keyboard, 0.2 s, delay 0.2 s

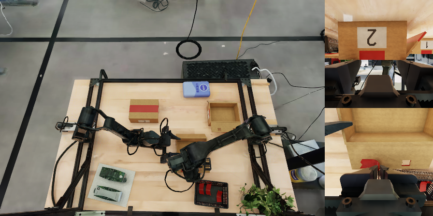R 107 971 124, 1 99 -14, 100 -1 -1, 2. L 60 985 232, 93 36 -4, 5 0 100, 68. Camera 1059, -2 91 41, 100 2 0

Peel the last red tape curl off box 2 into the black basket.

R> a2 r4 l4 x2 L> x1
